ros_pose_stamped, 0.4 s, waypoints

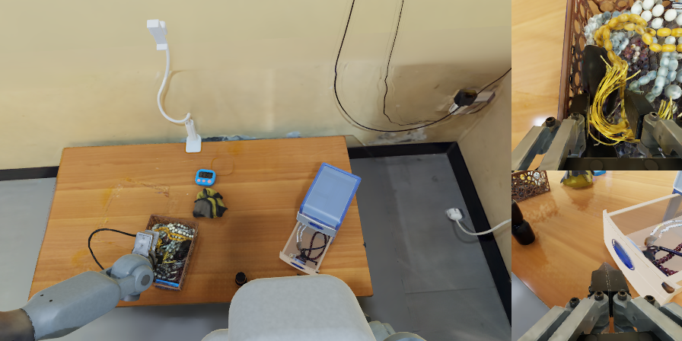R 288 -92 45, 71 52 -47, 59 -81 0, 0. L 408 356 32, 50 7 -86, -20 -96 -19, 32. Camera -9 46 1216, 50 -3 -87, -7 -100 -1
right_pose: {position: {x: 0.2877, y: -0.0925, z: 0.0447}, orientation: {x: -0.815, y: -0.264, z: -0.491, w: 0.161}}
right_gripper: {position: 0.0000}
left_pose: {position: {x: 0.4081, y: 0.3564, z: 0.0324}, orientation: {x: -0.957, y: 0.123, z: -0.255, w: 0.068}}
left_gripper: {position: 0.0318}

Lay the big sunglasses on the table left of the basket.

right_pose: {position: {x: 0.2882, y: -0.0923, z: 0.0447}, orientation: {x: -0.815, y: -0.258, z: -0.494, w: 0.159}}
left_pose: {position: {x: 0.4079, y: 0.3560, z: 0.0319}, orientation: {x: -0.956, y: 0.124, z: -0.258, w: 0.070}}
left_gripper: {position: 0.0114}
